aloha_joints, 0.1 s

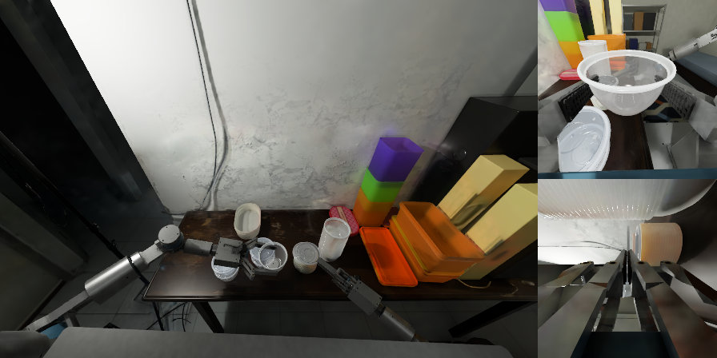R joints 91 -96 -54 -54 91 82 -38, 440 -179 95, 69 73 2, 1 3 -100, 1. L joints -103 -69 132 -95 -93 50 76, 396 -2 184, 1 -96 -26, -100 -1 0, 85. Torso joints 138. Base. Camera 49 -2 813, 80 5 -60, 4 -100 -2
[-1.804, -1.210, 2.311, -1.655, -1.631, 0.879, 1.323, 0.91, 1.594, -1.680, -0.936, -0.951, 1.585, 1.430, -0.664, 0.01, 0.138, 0.000, 0.000, 0.000]

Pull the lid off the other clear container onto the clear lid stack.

[-1.804, -1.210, 2.311, -1.655, -1.631, 0.879, 1.323, 0.80, 1.604, -1.675, -0.936, -0.918, 1.586, 1.430, -0.689, 0.00, 0.138, 0.000, 0.000, -0.001]
